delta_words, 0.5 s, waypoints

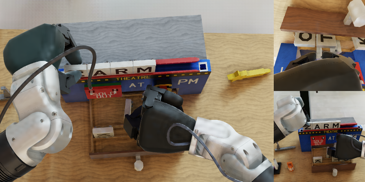R 28 752 211, -16 77 61, -97 -2 -22, 12, tips -25 70 123, -24 89 121, -58 39 54. L -97 646 243, 42 91 3, -7 0 100, 9, tips 12 74 122, 10 84 121, 46 35 50. Camera 880, 0 95 31, 100 0 0

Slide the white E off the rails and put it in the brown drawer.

R left 1 down 3 near 2 tipnear 1 close 12t500500500i500500500 L right 1 up 1 tipaway 0 close 9t500500500i500500500
